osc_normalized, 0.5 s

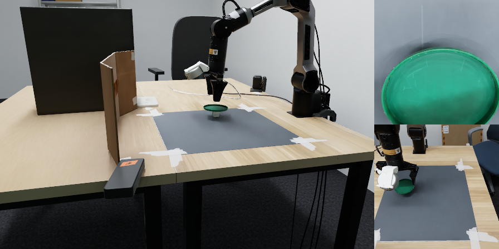R 330 -29 84, 6 -1 -100, -10 -100 1, 99. Camera 622 932 300, -19 -93 -31, -98 20 0

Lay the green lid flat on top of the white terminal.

[-0.001, 0.002, 0.004, 0.000, 0.000, 0.000, -1.00]
